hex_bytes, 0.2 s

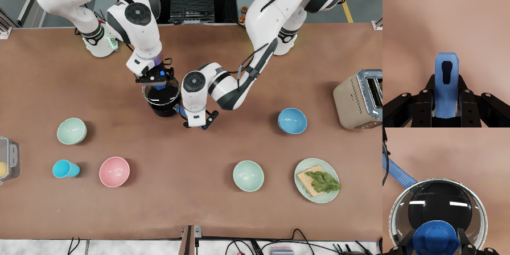R -148 731 447, -1 100 -1, -100 -1 -9, 63. L 5 855 316, 0 100 0, -65 0 -76, 28. Camera 940, -1 95 32, 100 1 0

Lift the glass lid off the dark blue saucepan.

7FF8057FE800800800BF980A7F17ED801813808FFF
